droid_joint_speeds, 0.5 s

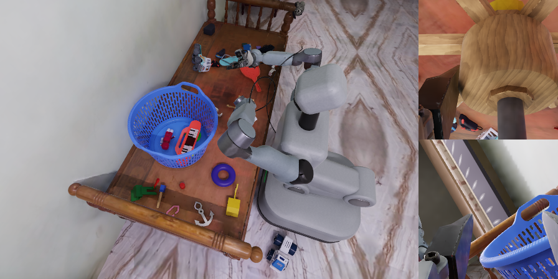R joints -108 6 63 87 110 -15 -79, 426 -335 335, 35 89 29, 84 -17 -51, 45. L joints 114 80 -92 -117 9 -7 21, 319 -220 146, 14 -62 -78, 60 68 -43, 57. Camera 241 638 1180, 16 -49 -86, -95 -31 0

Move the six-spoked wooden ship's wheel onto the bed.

[0.09, 0.02, -0.07, 0.00, -0.02, -0.02, 0.01, 0.55, 0.03, 0.25, -0.08, -0.03, 0.32, -0.05, 0.49, 0.84]
